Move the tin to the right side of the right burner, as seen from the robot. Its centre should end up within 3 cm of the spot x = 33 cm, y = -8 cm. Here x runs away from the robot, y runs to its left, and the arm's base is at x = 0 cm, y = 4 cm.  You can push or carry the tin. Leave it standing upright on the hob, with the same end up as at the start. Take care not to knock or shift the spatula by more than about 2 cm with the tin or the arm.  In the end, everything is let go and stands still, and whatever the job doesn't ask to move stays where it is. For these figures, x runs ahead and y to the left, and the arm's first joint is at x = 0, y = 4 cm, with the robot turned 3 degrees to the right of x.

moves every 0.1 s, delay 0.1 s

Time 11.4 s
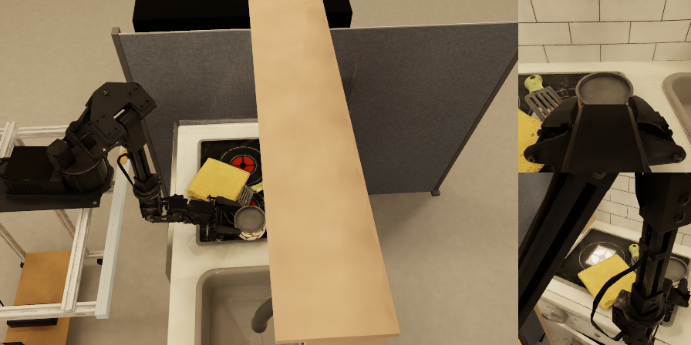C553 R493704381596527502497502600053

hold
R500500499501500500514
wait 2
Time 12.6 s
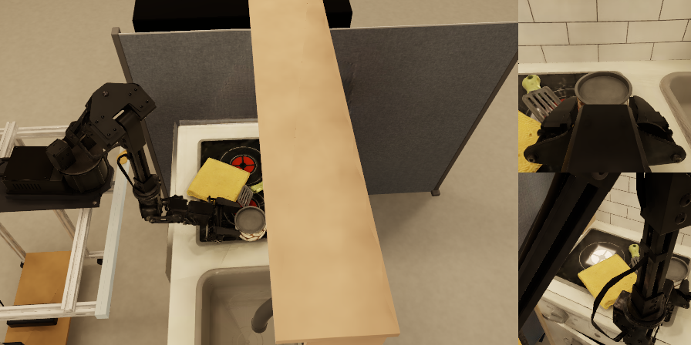C553 R493702380597526501498503600054

R485468501
R488473500
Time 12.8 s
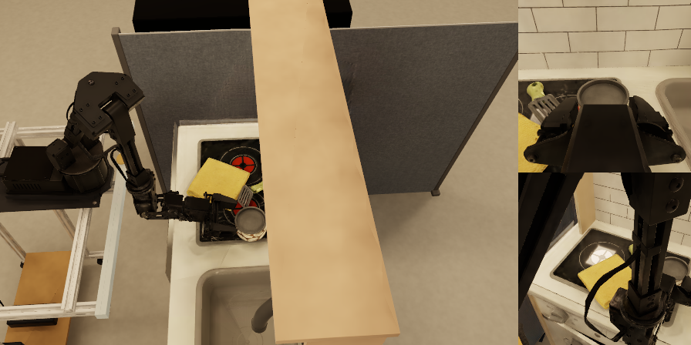C553 R490696380596527501498502600054

R493480500
R496492501
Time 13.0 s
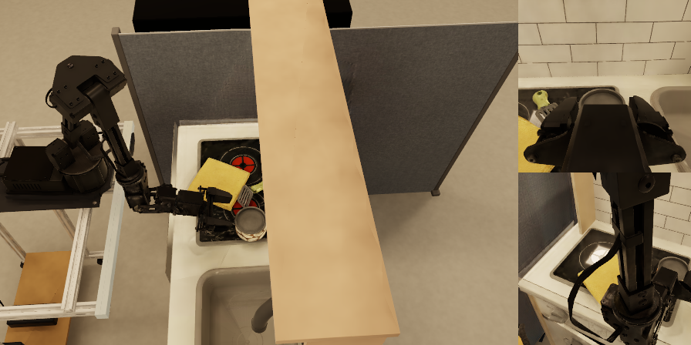C553 R489692379597526501499503600054

R497497502
R498500502
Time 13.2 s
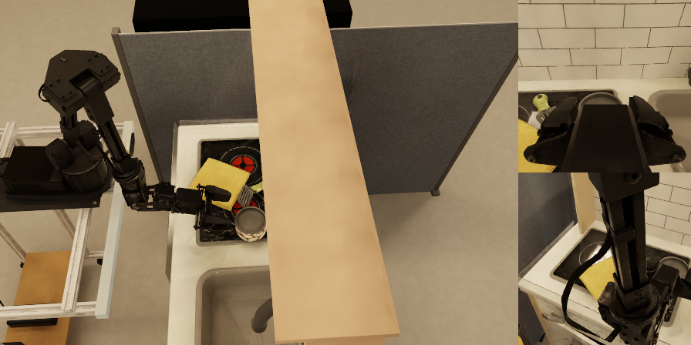C553 R489691379597525500499503600054

R498501503
R498500504
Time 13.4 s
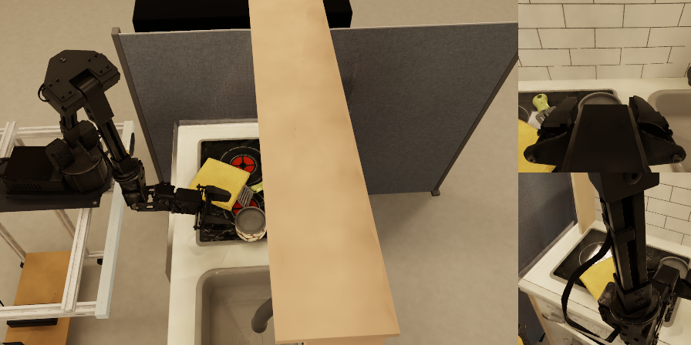C553 R489691379597525500499503600054

R498501503
R498500502
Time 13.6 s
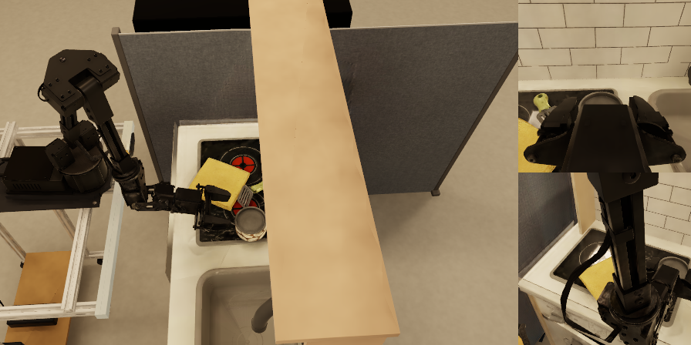C553 R489691379597525501499503600054

R499500502
hold
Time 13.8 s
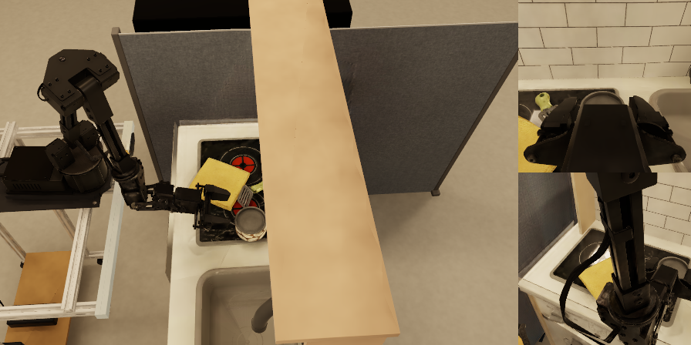C553 R488691380597526501498503600054

hold
hold
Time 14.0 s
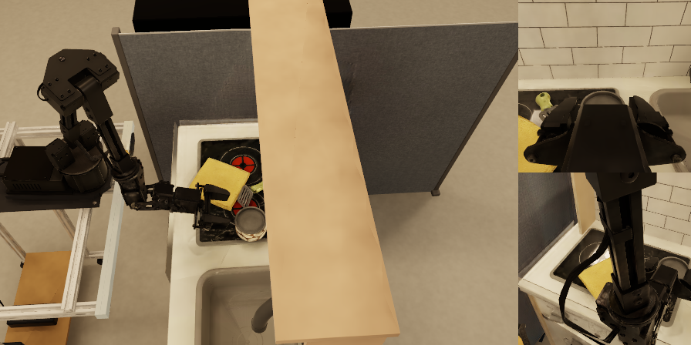C553 R488691380597526501498503600054

hold
hold
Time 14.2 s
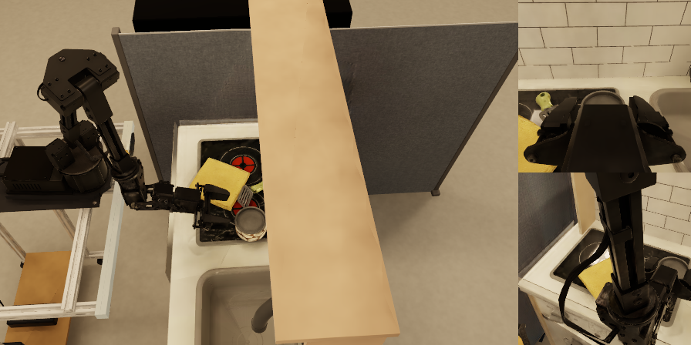C553 R488691380597526501498503600054

hold
hold
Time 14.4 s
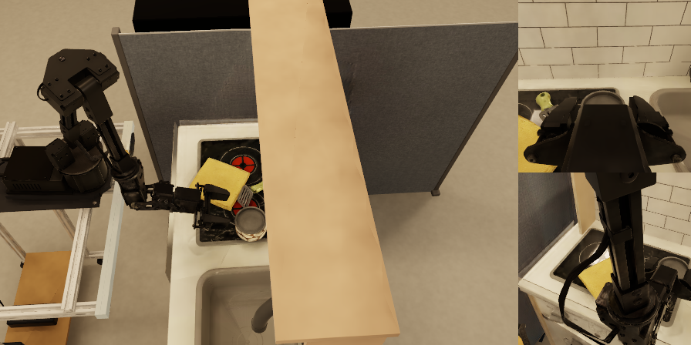C553 R488691380597526501498503600054

hold
hold
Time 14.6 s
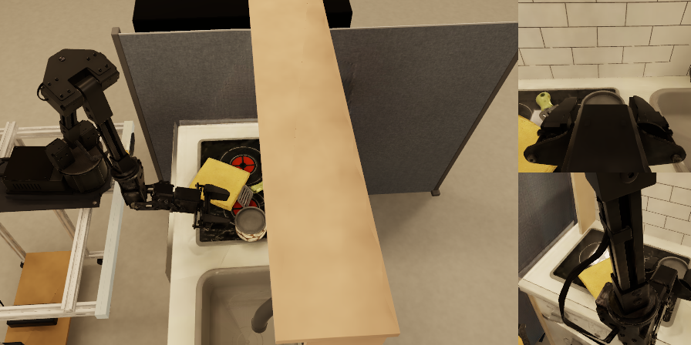C553 R488691380597526501498503600054

hold
hold
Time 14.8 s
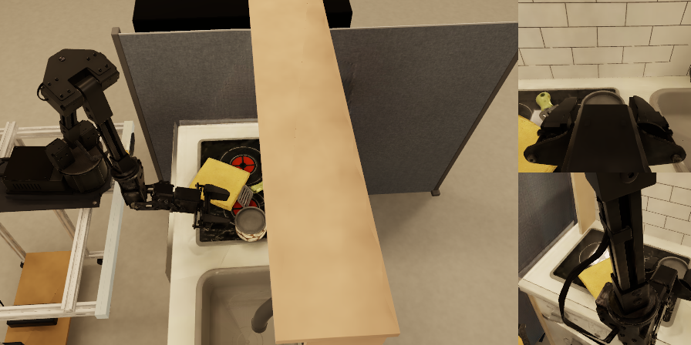C553 R488691380597526501498503600054

hold
hold
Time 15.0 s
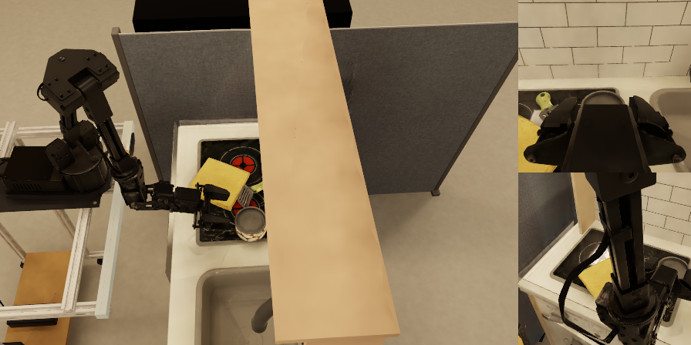C553 R488691380597526501498503600054

done
